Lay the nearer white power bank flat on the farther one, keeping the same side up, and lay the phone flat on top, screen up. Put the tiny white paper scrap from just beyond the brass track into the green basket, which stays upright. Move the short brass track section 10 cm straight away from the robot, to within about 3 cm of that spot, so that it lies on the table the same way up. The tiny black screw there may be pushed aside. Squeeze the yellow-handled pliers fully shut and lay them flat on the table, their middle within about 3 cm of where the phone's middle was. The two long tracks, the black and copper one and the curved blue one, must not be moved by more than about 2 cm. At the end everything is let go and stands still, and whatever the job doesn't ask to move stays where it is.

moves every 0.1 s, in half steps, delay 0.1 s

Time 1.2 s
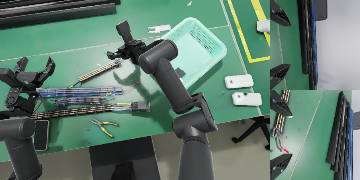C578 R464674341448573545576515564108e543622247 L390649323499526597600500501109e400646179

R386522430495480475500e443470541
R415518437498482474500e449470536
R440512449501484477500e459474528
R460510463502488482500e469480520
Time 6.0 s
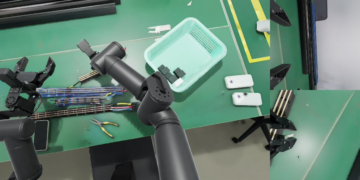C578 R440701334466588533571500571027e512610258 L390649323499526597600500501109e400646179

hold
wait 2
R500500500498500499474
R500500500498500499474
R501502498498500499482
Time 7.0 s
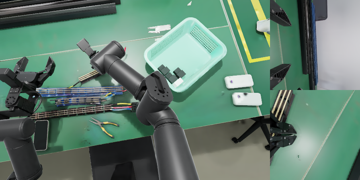C578 R441701334467588533571500570007e512609258 L390649323499526597600500501109e400646179

hold
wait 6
R499478497
R499456497
R513420509
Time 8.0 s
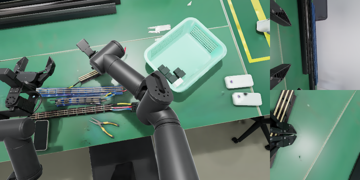C578 R441698333468589532571500571007e514608259 L390649323499526597600500501109e400646179

R529398515
R544390520
R548392518
R541414518
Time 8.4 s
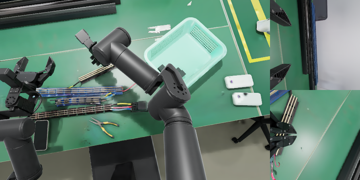C578 R450678334468589532571500571007e524604262 L390649323499526597600500501109e400646179

R530432516
R513464509e522476510
R502482508e512482508
R503494507
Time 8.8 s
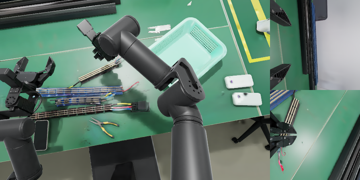C578 R453672335467589532571500571007e529601264 L390649323499526597600500501109e400646179

R501494506
R499494504
R499496504
R499496502
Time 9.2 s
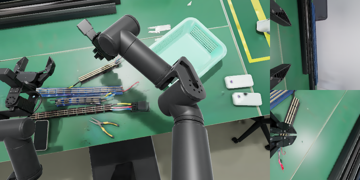C578 R453671336468589532571500571007e530600264 L390649323499526597600500501109e400646179

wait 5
R504498505502500501494e507500500
R519492518506504502494e522496500
R541486535513510502494e544490499
R566480549518516502494e563484497
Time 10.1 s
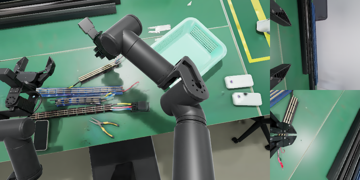C578 R456669340467587538573498568007e535599264 L390649323499526597600500501109e400646179

R588476552519520504494e581480492
R612474552518526505494e593474484
R635476543515532506494e603470476
R659480533514540505494e609464465
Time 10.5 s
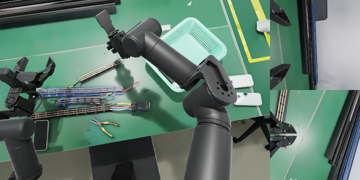C578 R481662351473578556587495549007e554593259 L390649323499526597600500501109e400646179

R677486517509546504494e609462453
R694496496505552503494e607460442
R705502475501558506494e604460433
R710512454497560505494e595460424
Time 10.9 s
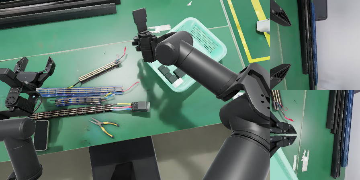C578 R520661349494576565599498511007e574586248 L390649323499526597600500501109e400646179

R708518436492562504494e583462421
R691520419491560503494e569468424
R668520413491556503494e557472427
R635522415491548503494e543478437
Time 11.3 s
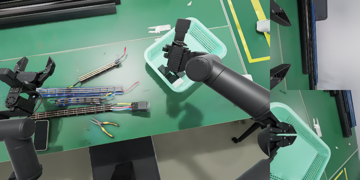C578 R553664336516579559596501474007e587580236 L390649323499526597600500501109e400646179

R599518429492536502494e530484453
R558510455494520501494e516490472
R521504483497508501494e505496489
R504500498
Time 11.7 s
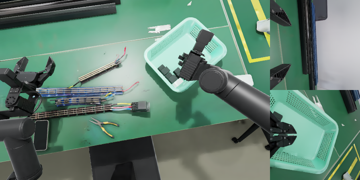C578 R567666326525582552590500457007e591578228 L390649323499526597600500501109e400646179

hold
hold
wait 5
R504516508
R509530518
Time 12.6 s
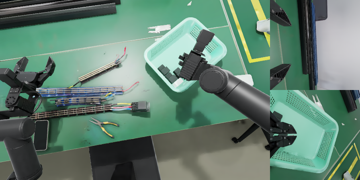C578 R567667327524582552590500457007e591578229 L390649323499526597600500501109e400646179

R514546529
R517556536
R518560537
R521562536
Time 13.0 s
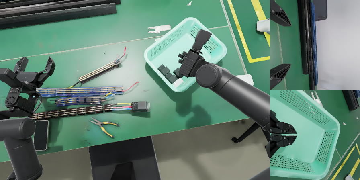C578 R570678335524582552590501457007e586583236 L390649323499526597600500501109e400646179

R521562536
R518558534
R513538521
R510530517
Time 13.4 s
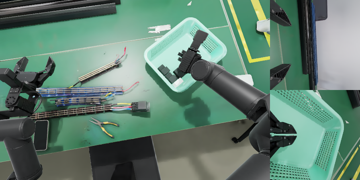C578 R573688341524582552590500457007e581587242 L390649323499526597600500501109e400646179

R512530518
R509532516
R508526513
R504518508
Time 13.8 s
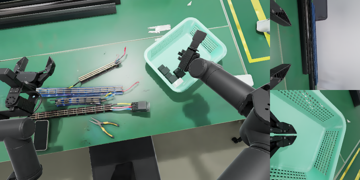C578 R575693345525582552590500457007e577590245 L390649323499526597600500501109e400646179

R503514507
R503514507
R504516505
R505514506
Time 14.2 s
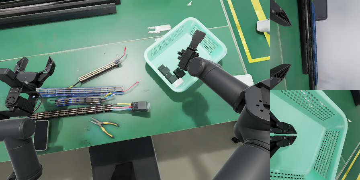C578 R575695346525582552590500457007e575591246 L390649323499526597600500501109e400646179

R504514505
R503512507
R502510501
R501504498
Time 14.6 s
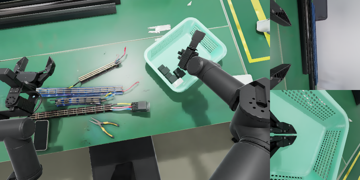C578 R576697348525582552590500457007e574593247 L390649323499526597600500501109e400646179

hold
hold
hold
R500500500500500500540
R500500500500500500540
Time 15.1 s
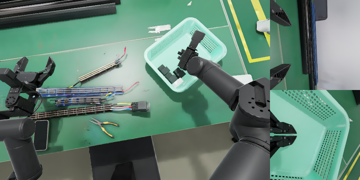C578 R576697347525582552590500457012e573593247 L390649323499526597600500501109e400646179

R500500500500500500540
R500498500500500500540
R497478491500500500540
R498460482500500500540
